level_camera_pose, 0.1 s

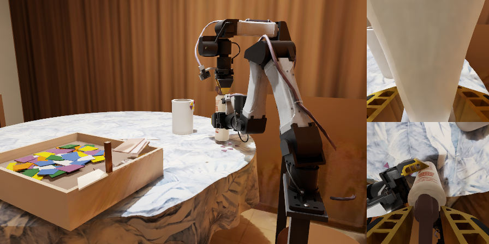R 161 122 1116, 1 100 0, -3 0 100, 33. L 160 237 1115, -29 10 95, 96 0 29, 56. Camera 326, 0 22 98, 100 0 0
R540531529501600500497500600033 L540559529471510595596500529056

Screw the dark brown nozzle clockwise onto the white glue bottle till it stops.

R540529529500600499509501600000 L539559529471511595596499530015
